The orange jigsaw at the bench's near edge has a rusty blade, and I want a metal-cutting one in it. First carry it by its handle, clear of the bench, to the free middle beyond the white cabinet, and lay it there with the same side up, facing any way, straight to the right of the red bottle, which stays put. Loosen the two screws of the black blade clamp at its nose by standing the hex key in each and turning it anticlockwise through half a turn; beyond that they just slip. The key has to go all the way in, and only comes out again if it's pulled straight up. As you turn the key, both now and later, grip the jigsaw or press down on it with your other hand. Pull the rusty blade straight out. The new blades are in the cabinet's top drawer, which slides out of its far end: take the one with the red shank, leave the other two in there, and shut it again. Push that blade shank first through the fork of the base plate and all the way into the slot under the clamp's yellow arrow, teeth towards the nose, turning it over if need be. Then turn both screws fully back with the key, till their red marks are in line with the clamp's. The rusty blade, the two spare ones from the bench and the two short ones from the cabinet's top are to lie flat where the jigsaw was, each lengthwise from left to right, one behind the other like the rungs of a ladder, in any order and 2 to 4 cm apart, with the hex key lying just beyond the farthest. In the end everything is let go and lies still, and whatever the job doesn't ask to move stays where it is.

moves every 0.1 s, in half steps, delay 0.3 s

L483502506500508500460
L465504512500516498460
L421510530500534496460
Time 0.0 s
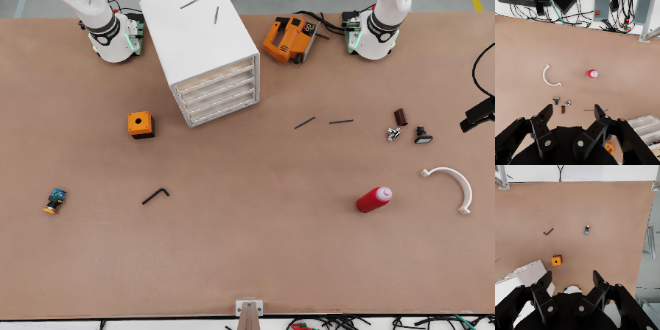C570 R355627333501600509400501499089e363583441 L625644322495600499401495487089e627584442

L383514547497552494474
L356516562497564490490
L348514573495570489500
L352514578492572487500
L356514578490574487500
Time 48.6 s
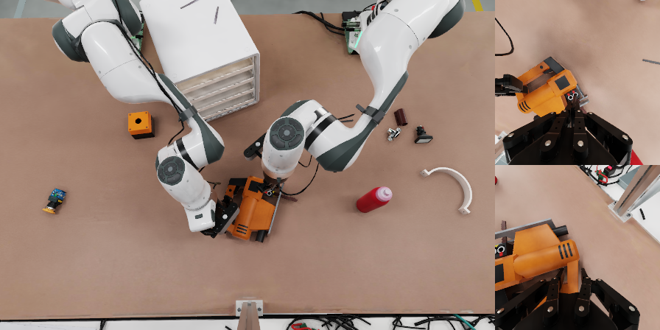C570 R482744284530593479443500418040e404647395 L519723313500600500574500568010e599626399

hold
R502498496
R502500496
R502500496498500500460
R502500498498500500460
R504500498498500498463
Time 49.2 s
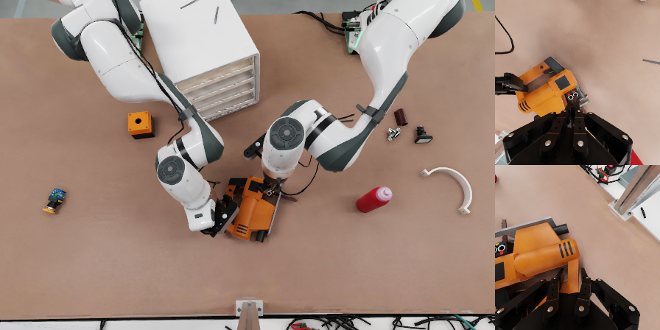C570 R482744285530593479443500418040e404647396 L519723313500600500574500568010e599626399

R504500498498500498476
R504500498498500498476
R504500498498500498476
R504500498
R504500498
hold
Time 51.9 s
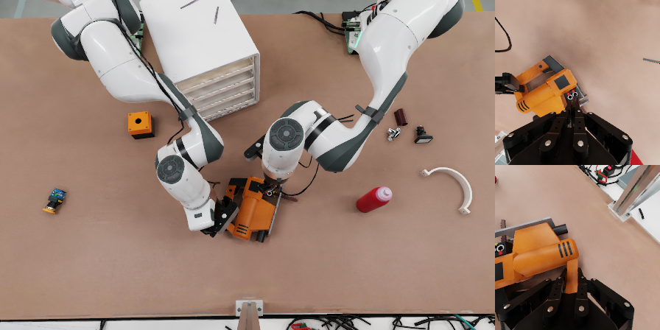C570 R482744284530593478442500418025e404646396 L520724313501600500574499568010e599626399

L496516500
L496516500
L496516500
L496516500
L496514500
L498510500
hold
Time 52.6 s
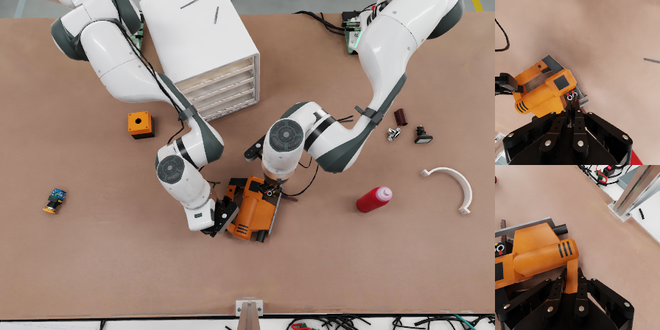C570 R482744284531593478442500418025e404646396 L520725313501600500574499568010e599627399

hold
L500494500
L500494500
L500494500
L500494500
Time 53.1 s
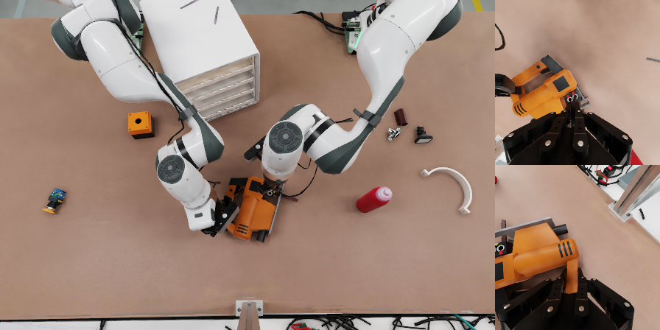C570 R482744284531593478442500418025e404646396 L520727313501600500574499567010e599628399

L500494500
L498494500
L498494500
L498496500
L498500500
L498504502
L496510502
L497516504
L497516504
L497516504
L496512502
L496512502
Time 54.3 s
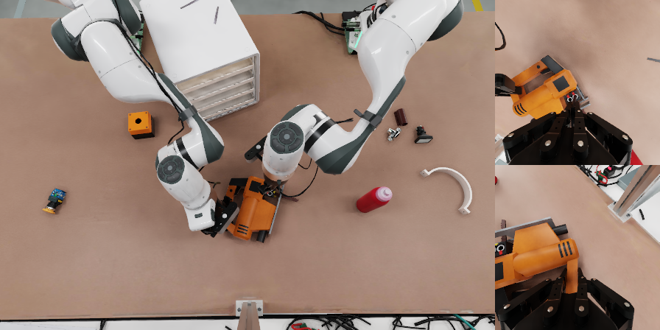C570 R482744284531593478443500418025e404647396 L520727313500600500574500568010e599628399

L497512504500478500490
L497512504500456500490
L497512504500422500490
L497512504500396500490
L495512505500378500490
L495512505502370500490
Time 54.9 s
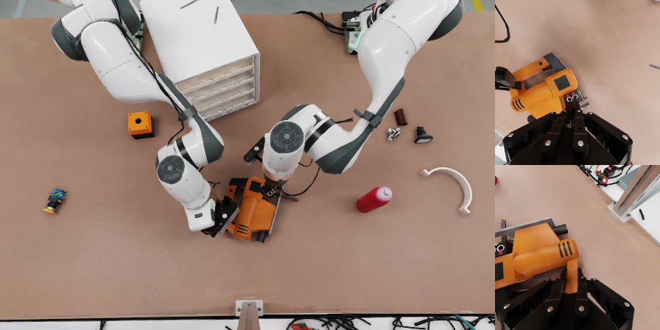C570 R482744284531593478443500418025e404647396 L520728313500600500559500580010e598627399

L495512505500368500490
L494512503500366502490
L494512503500366502490
L492512501500366502490
L492512501500366502490
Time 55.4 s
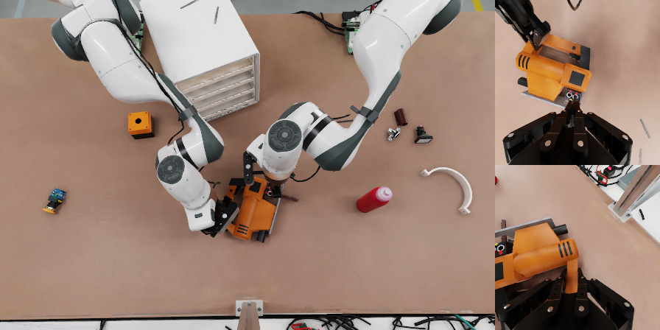C570 R482744284531593478443500418025e404647396 L520728314501600500479500598010e595626401

L492512499500366500490
L492512499500366500490
L492512499500368500490
L494512497500368500490
L494512497500368500490
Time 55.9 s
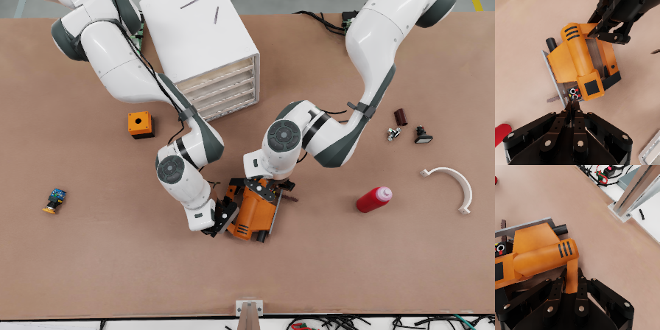C570 R482744284531593478443500418025e404647396 L520728315500600500411500545010e592624404

L493512495500366500490
L495512495502366500490
L495512495502372500490
L495512495502378498490
L497512494502400498490
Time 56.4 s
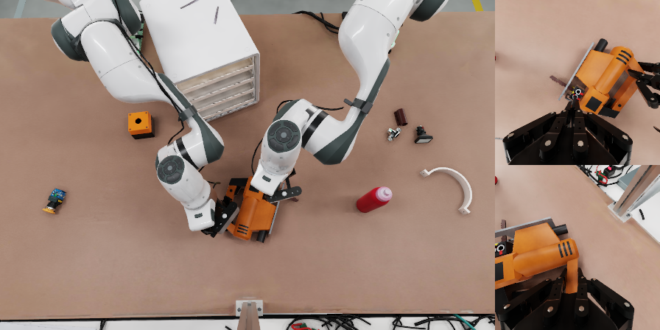C570 R482744284531593478443500418025e404647396 L519728315499600500409499458010e588624406

L497512494502420498490
L498512496502442498490
L500512496502456498490
L500512496502474498490
L500512496502486498490
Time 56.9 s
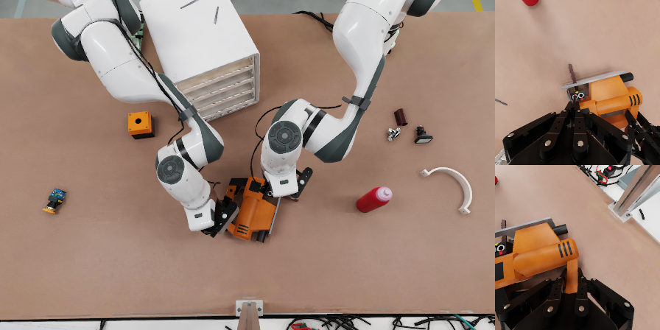C570 R482744284531593478442500418025e404647396 L518728315499600499453499412010e585624408

L500510498502504498490
L500510498502518498490
L500508498502530498490
L500506498502538498490
L500502498502534498490
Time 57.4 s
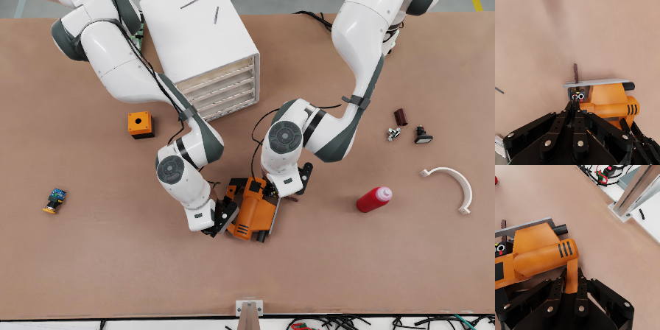C570 R482744284531593478442500418025e404647396 L518728314499600499461499408010e585624408

L498500498502526498490
L498492500502524498490
L498482500502524498490
L498472500502520498490
L496462500502516498490
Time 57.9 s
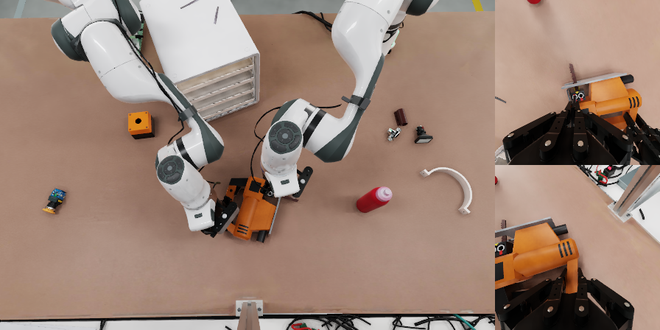C570 R482744284531593478442500418025e404647396 L518728315499600499448499415010e585624409

L496458500502514498490
L498458500502512498490
L498466500502512498490
L498476502503510496490
L499484506503510496490
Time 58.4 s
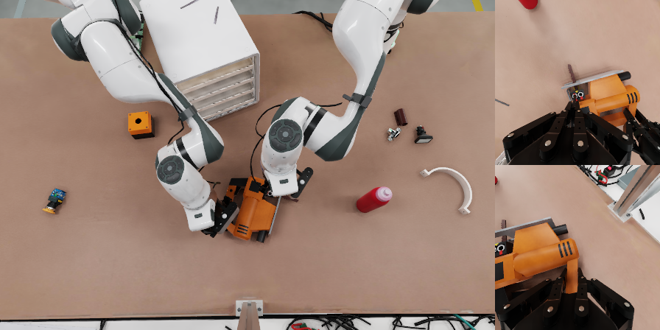C570 R482744284531593478442500418025e404647396 L518724314499600499444498417010e585623409

L499488508505510495490
L497490506506510497490
L497490506504510498490
L497492504504508498490
L496496502
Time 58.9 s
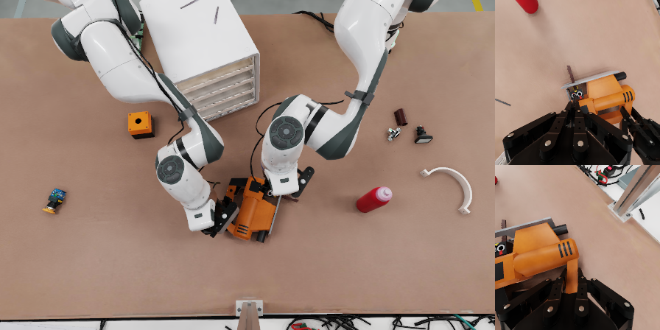C570 R482744284531593478442500418025e404647396 L518723314499600499443498418010e585622409

hold
L496504498
L496508497
L496508498
L498506498
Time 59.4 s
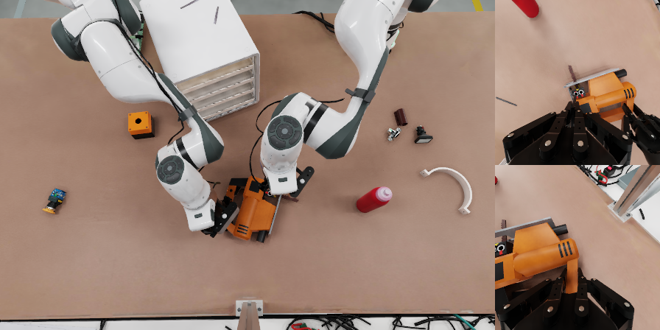C570 R482744284531593478442500418025e404647396 L518721315500600501440500420010e585622409

hold
hold
hold
hold
hold
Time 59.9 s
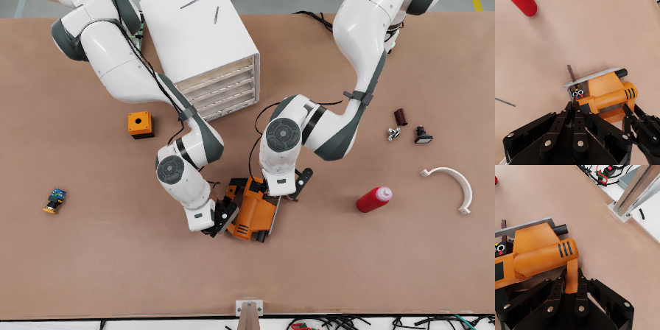C570 R482744284531593478442500418025e404647396 L518722314500600501440501420010e585624409

hold
L502498502500510500490
L502498500500522500490
L502498498500550500490
L502498496500574500490
L502498496500602500490
L501500494500618502490
L503500492502628502490
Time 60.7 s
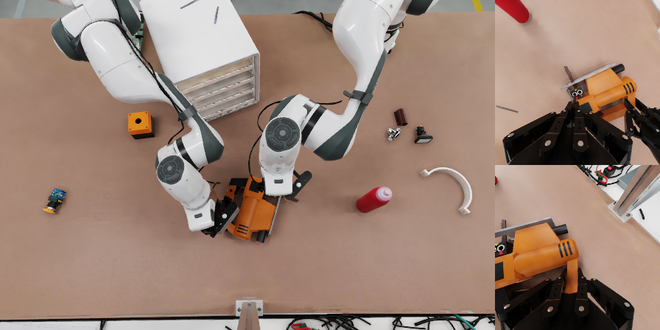C570 R482744284531593478442500418025e404647396 L518722314501600500425500434010e585624408

L503502490502632502490
L501502488502634502490
L499504488502634502490
L497504490502634502490
L497504490502634502490
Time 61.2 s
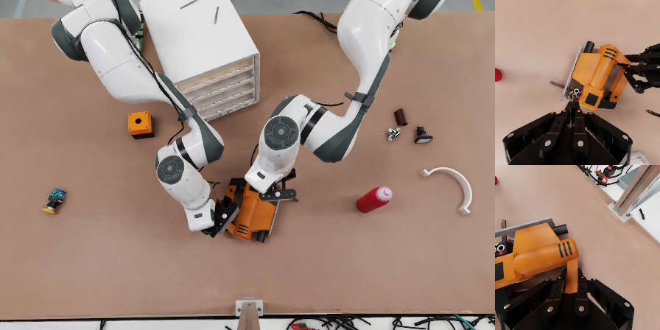C570 R482744284531593478442500418025e404647396 L518721313501600500401501511010e588624406

L497504490502634502490
L497504490502636502490
L497504492502634502490
L497504492502634502490
L495504493502628502490
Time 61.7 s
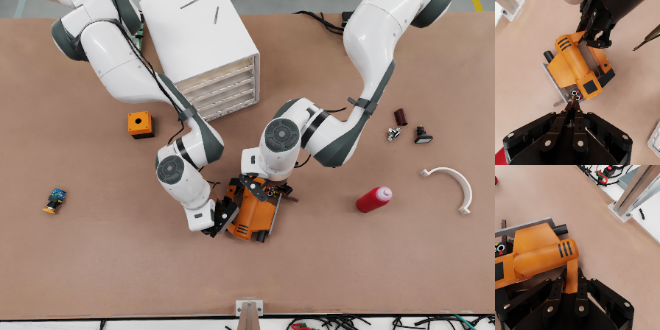C570 R482744284531593478442500418025e404647396 L519722311501600500447501585010e591626403

L495504493502622502490
L493504495502612502490
L493504495502604502490
L494504497502590502490
L494502497502580502490
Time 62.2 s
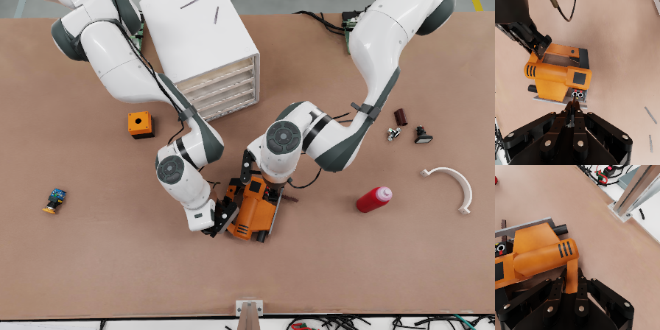C570 R482744284531593478442500418025e404647396 L519722310501600499527500596010e593628401

L494502499502560502490
L492500499502544504490
L492500501502526504490
L492500501502514504490
L494500503502506502490
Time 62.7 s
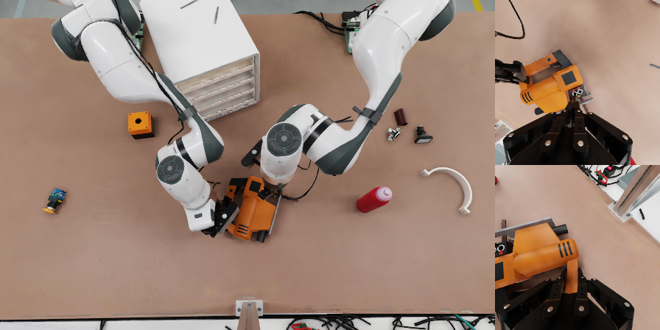C570 R482744284531593478442500418025e404647396 L519723309502600499569500572010e595629400

L494500503
L494500503
L494500503
L494500501
hold
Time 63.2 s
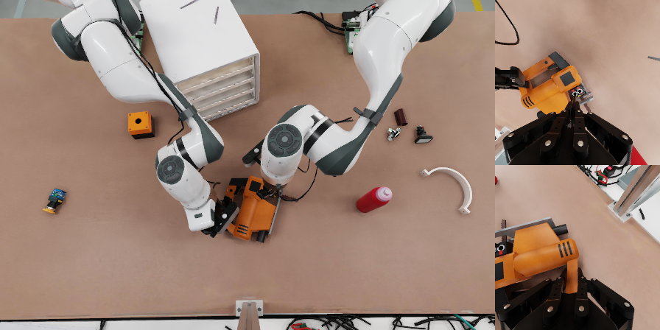C570 R482744284531593478442500418025e404647396 L519723309501600499572499569010e595630399

hold
hold
hold
hold
hold
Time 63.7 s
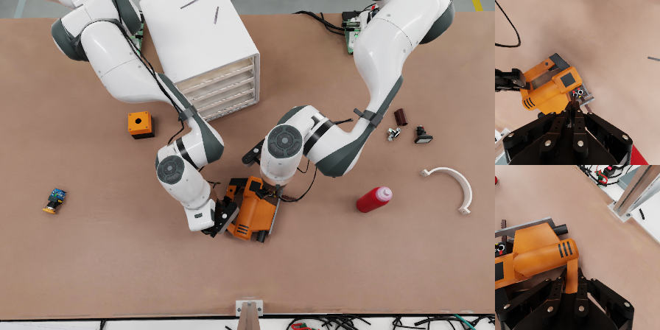C570 R482744284531593478442500418025e404647396 L518723309500600500573500568010e595631399

hold
hold
L500500500
L500502500
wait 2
L500504500
L500508500
L500512500
L500514500
L500514500
L500514498
L500512498
L500512498
L500512498
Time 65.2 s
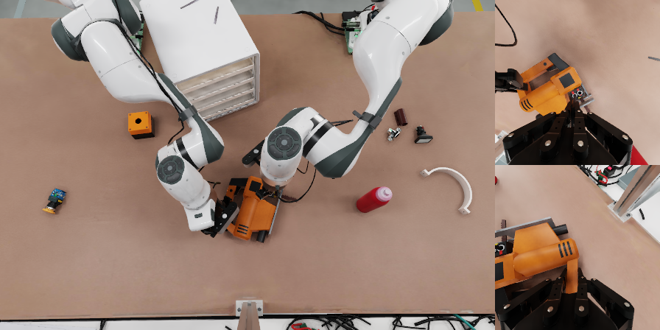C570 R482744284531593478442500418025e404647396 L519725309501600501573499568010e595632398

L500512498
L500510498
L500510500
L500508500
L500504500
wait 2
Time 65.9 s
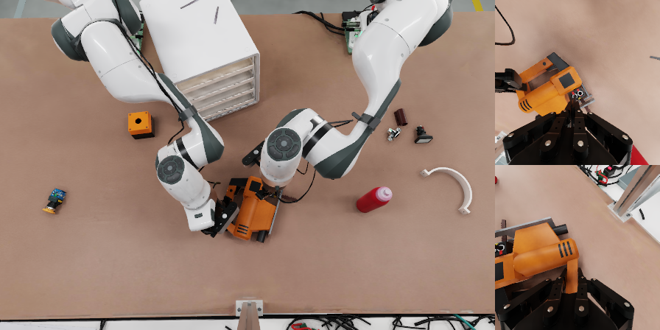C570 R482744284531593478443500418025e404647396 L518726309501600501573499568010e595632398

L500496502
L500496502
L500494502
L500494502
L500494502
L500494502
L500494500
L502496500
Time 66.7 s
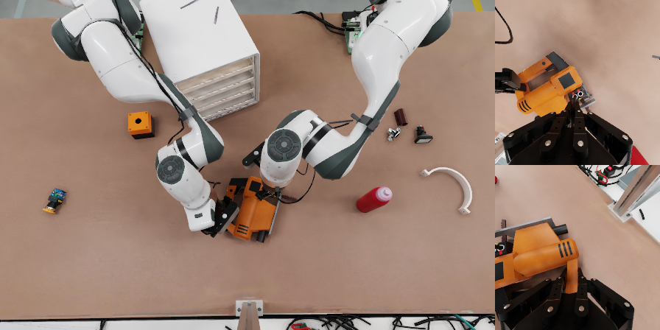C570 R482744284531593478443500418025e404647396 L518727309500600500573500568010e595632398

hold
hold
hold
L500506502
L500510502
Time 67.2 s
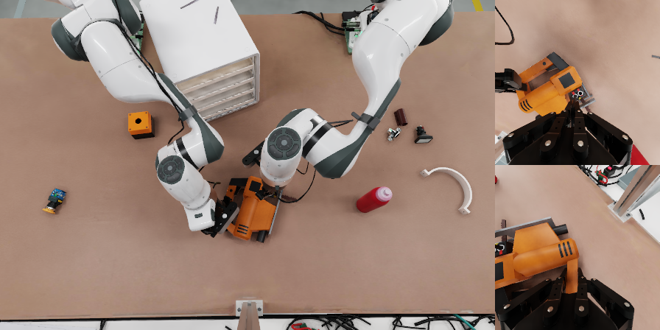C570 R482744284531593478443500418025e404647396 L518726309500600500573500568010e595632398

L498516502
L498520502
L498518502
L498514502
L498512502
L498512502
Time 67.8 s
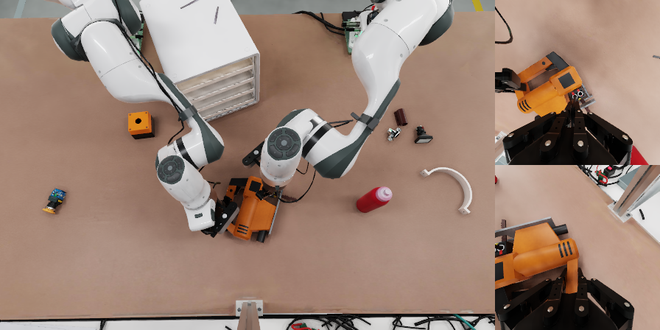C570 R482744284531593478443500418025e404647396 L518727309500600499573500568010e595632398

L498512502
L498512502502478500490
L498512502502458500490
L498512504502422500490
L498512504502396502490
L498512504502378502490
L498512504500372502490
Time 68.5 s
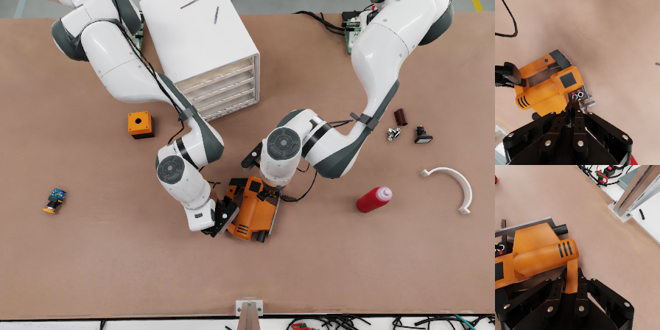C570 R482744284531593478443500418025e404647396 L519728309501600500559500581010e595631399

L497512504500368500490
L496512502500368500490
L496512502500368500490
L496512500500368502490
L496512500500368502490
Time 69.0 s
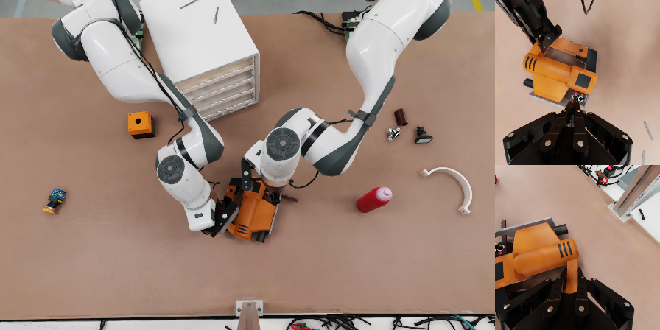C570 R482744284531593478443500418025e404647396 L519728310501600500478500598010e592630401

L496512500500368500490
L496512498500368500490
L496512498500368500490
L496512497500368500490
L496512497500368500490
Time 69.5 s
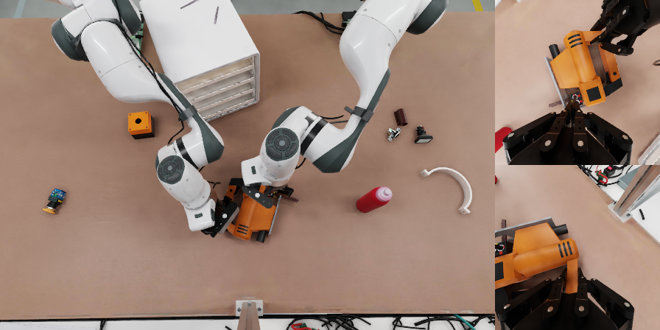C570 R482744284531593478443500418025e404647396 L518728311500600500410500544010e588629403

L498512496500368498490
L498512496502368498490
L498512496502374498490
L499512494502380498490
L500512496502402498490
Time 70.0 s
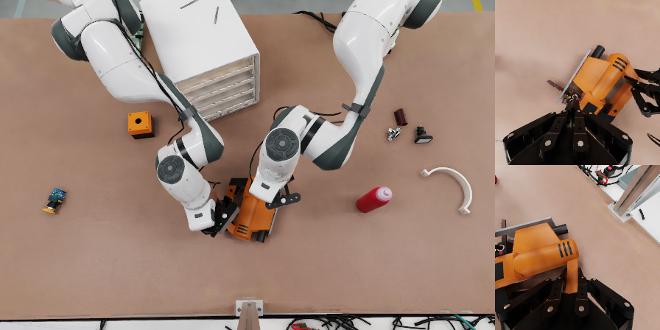C570 R482744284531593478443500418025e404647396 L517727311499600500410499457010e585629405

L500512496502422498490
L502512496502444498490
L502512496502458498490
L502512498502474498490
L502512498502486496490
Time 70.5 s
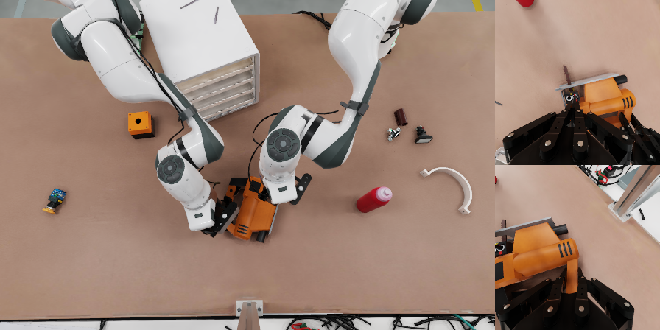C570 R482744284531593478443500418025e404647396 L517727310499600499454499411010e583629407

L502510498502506496490
L502510498502520496490
L502508498502530496490
L502506498502540496490
L502506498502532496490
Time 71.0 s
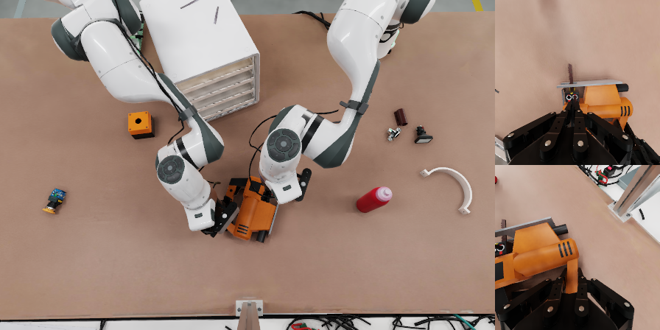C570 R482744284531593478443500418025e404647396 L517727310499600499462499407010e582629407

L502506498502524496490
L502506498502516496490
L502506498502514496490
L502506498502512496490
L502506498502512496490
